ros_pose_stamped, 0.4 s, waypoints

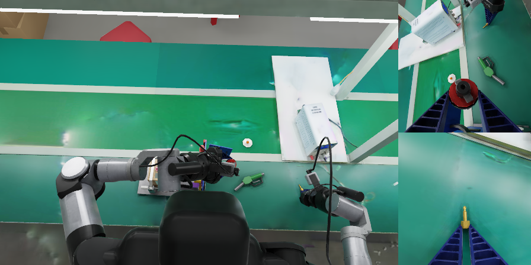R 311 -475 13, 46 19 -87, 39 -92 0, 11. L 340 -124 270, 26 -73 -63, -90 6 -44, 41. Camera 30 -11 1227, 41 0 -91, 3 -100 1
right_pose: {position: {x: 0.3112, y: -0.4751, z: 0.0131}, orientation: {x: -0.947, y: -0.192, z: -0.254, w: 0.050}}
right_gripper: {position: 0.0110}
left_pose: {position: {x: 0.3399, y: -0.1242, z: 0.2704}, orientation: {x: 0.548, y: -0.717, z: 0.409, w: 0.134}}
left_gripper: {position: 0.0413}

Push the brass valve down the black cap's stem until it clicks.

right_pose: {position: {x: 0.3120, y: -0.4712, z: 0.0419}, orientation: {x: -0.949, y: -0.189, z: -0.246, w: 0.055}}
right_gripper: {position: 0.0000}
left_pose: {position: {x: 0.3400, y: -0.1242, z: 0.2704}, orientation: {x: 0.549, y: -0.717, z: 0.409, w: 0.133}}
left_gripper: {position: 0.0000}
